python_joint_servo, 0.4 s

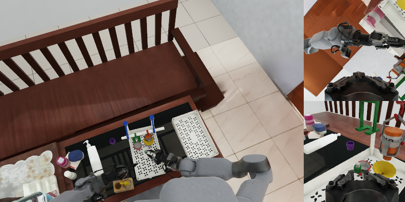R joints -17 53 -77 91 49 8 14, 380 87 106, 42 76 -50, 88 -48 1, 18. L joints 60 -20 33 -95 90 24 -56, 282 139 265, 41 -91 1, 67 29 -69, 0. Camera 65 52 1461, 44 -1 -90, -3 -100 -1
right.servo_j([-0.295, 0.929, -1.341, 1.595, 0.857, 0.132, 0.245])
right.gripper.move(0.018)
left.servo_j([1.045, -0.349, 0.573, -1.654, 1.577, 0.416, -0.983])
left.gripper.move(0.000)

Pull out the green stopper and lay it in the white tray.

right.servo_j([-0.360, 1.022, -1.358, 1.513, 0.825, 0.159, 0.286])
right.gripper.move(0.000)
